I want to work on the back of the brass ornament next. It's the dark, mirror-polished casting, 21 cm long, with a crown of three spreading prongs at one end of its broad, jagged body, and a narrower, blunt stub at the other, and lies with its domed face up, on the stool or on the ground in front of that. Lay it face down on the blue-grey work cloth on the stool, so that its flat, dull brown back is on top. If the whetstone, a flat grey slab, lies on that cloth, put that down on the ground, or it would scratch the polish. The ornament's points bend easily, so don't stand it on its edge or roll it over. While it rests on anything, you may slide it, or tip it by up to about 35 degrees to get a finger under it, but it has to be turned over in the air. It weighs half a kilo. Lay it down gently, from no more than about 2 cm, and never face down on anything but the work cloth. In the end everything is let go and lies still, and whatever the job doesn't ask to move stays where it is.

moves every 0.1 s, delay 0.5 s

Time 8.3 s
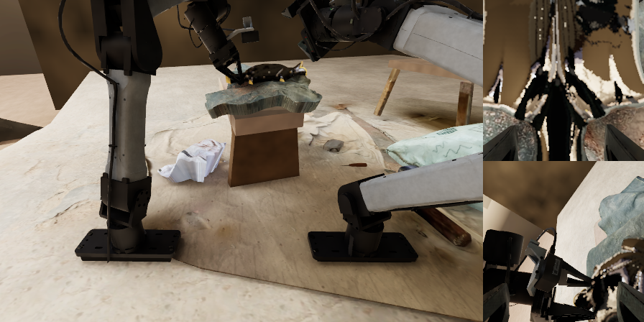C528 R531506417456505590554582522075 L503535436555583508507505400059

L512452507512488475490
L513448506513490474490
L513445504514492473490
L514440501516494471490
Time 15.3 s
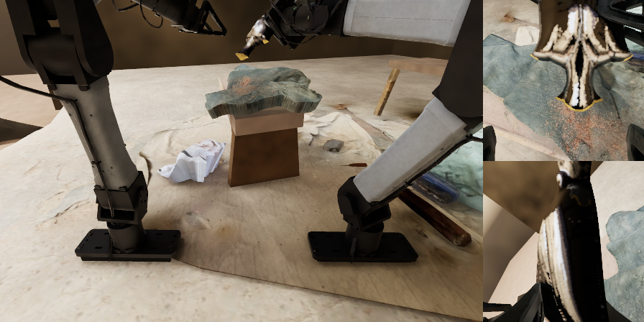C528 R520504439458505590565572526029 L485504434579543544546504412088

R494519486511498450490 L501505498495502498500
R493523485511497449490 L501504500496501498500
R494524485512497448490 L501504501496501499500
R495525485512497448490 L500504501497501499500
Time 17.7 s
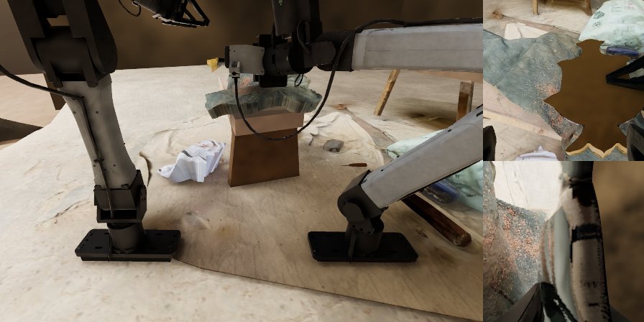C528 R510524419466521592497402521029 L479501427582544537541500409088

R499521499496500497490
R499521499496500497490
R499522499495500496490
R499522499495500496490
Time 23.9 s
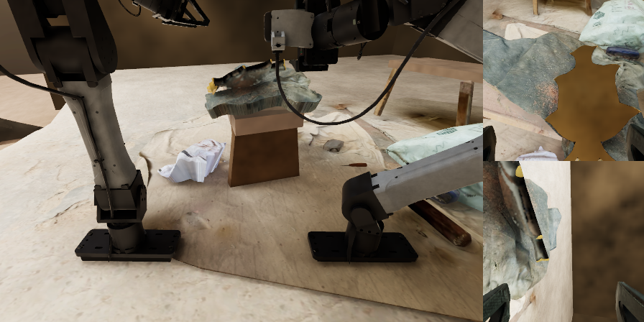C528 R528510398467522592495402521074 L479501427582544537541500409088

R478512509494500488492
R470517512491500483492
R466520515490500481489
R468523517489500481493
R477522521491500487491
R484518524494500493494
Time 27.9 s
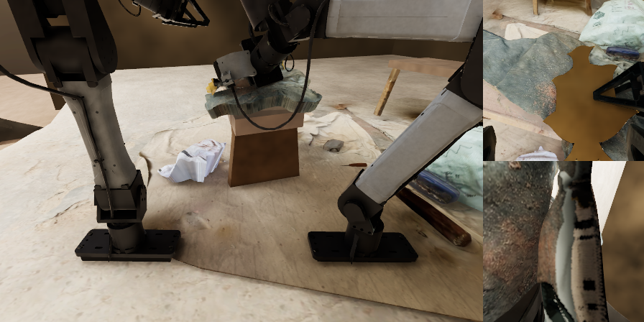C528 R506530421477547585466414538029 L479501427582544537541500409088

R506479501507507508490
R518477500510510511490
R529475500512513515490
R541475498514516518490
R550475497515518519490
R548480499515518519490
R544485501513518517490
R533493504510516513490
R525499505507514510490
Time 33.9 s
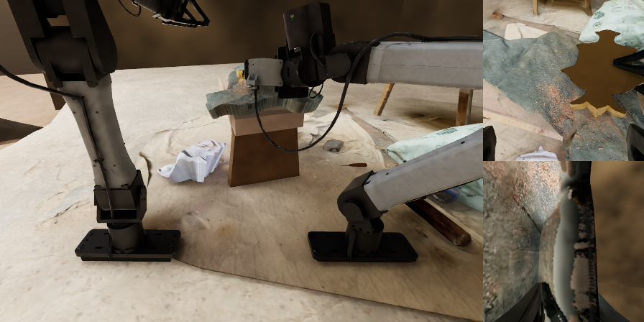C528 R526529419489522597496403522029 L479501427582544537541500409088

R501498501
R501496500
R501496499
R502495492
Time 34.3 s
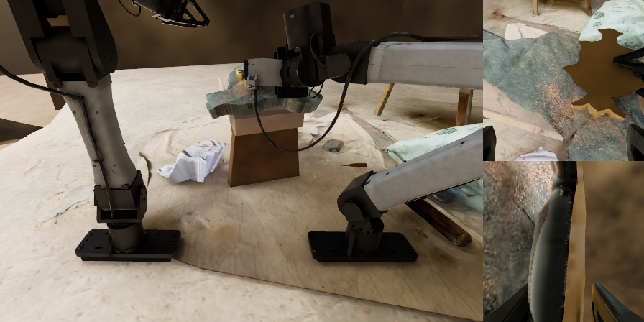C528 R525530419488522597495403522040 L479501427582544537541500409088

R504493486
R506491479
R510488477501503502500
R515482474502506504505
R518477471503507505505
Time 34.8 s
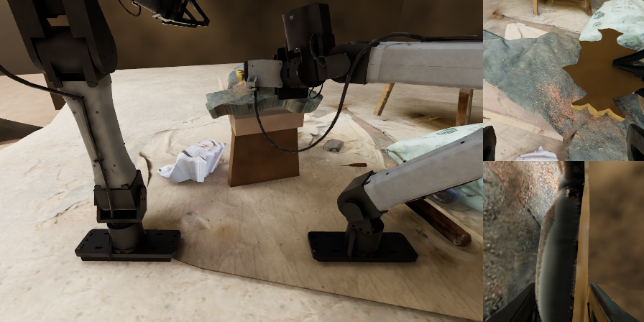C528 R525530418488523597494403523036 L479501427582544537541500409088

R527466476504509506515
R536455484505510508512
R544443492506512510520
R546439495507510511514
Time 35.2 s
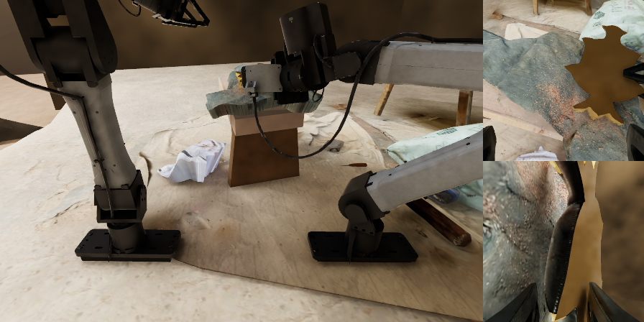C528 R523532412483526595489404525037 L479501427582544537541500409088

R541444496506509511517
R537450498506508510510
R527462500506507509505
R519470500506505509500
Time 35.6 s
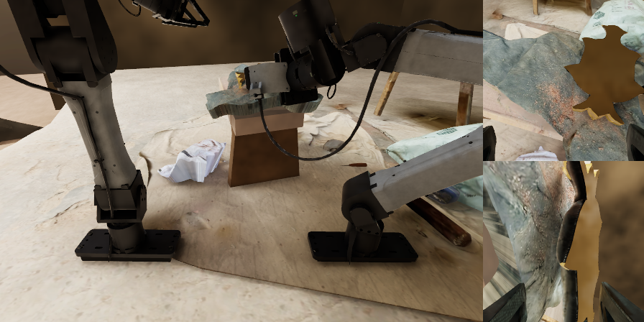C528 R524530403482530594484405527052 L479501427582544537541500409088

R513475500506504509500
R512474501506504510500
R512473501507505511500
R512472501507505511500
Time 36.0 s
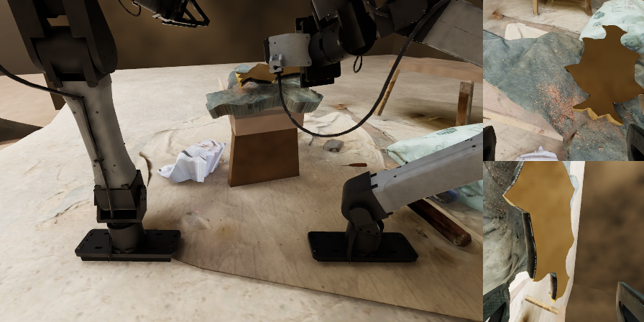C528 R533518401485528595487404526075 L479501427582544537541500409088

R510473501507504511500
R507478502506504509500
R504486502504503506500
R501493502502502504500
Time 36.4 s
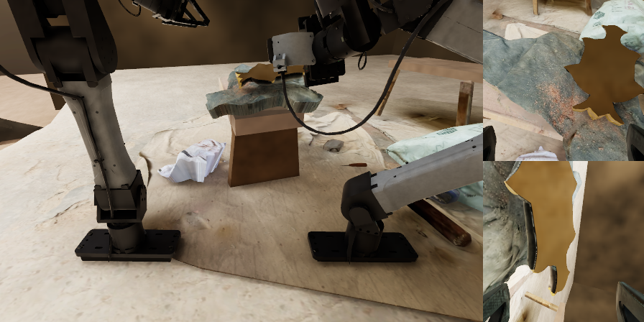C528 R535518401487529595485405527075 L479501427582544537541500409088

R500497501
hold
hold
hold
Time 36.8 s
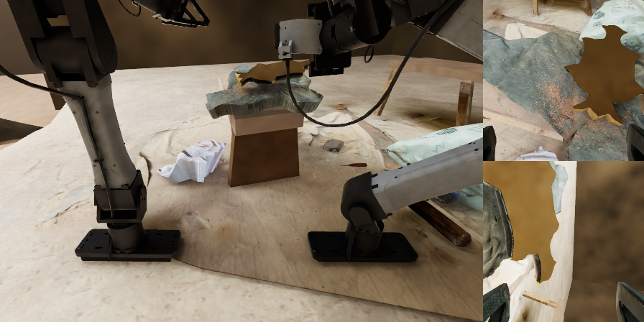C528 R538512401487524596493403523075 L479501427582544537541500409088

hold
hold
hold
hold
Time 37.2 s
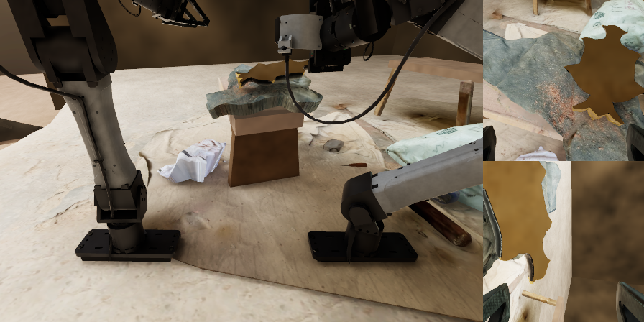C528 R538511401488522597496402522075 L479501427582544537541500409088

hold
hold
hold
hold
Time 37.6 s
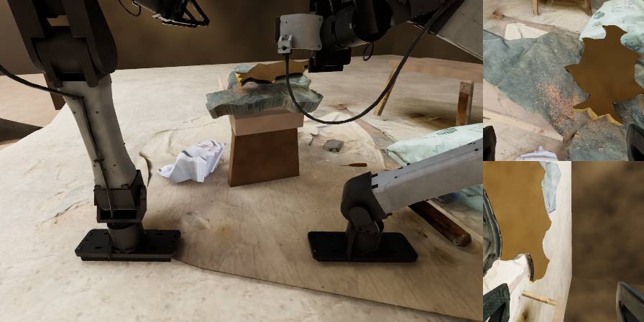C528 R538511401488522597496402522075 L479501427582544537541500409088

hold
hold
hold
hold
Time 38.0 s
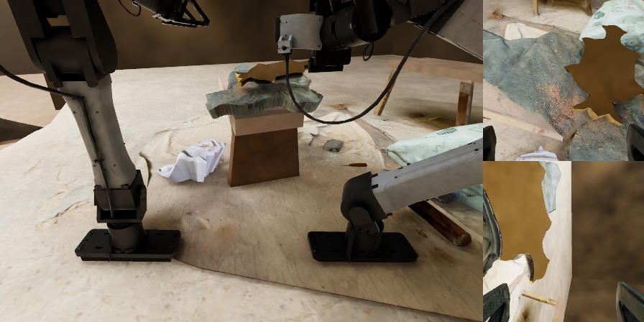C528 R538511401488522597496402522075 L479501427582544537541500409088

hold
hold
hold
hold
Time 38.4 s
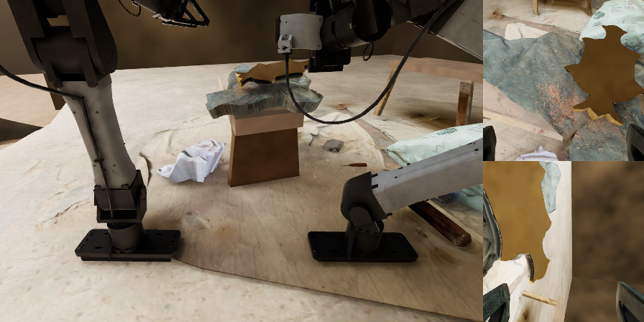C528 R538511401488522597496402522075 L479501427582544537541500409088

done
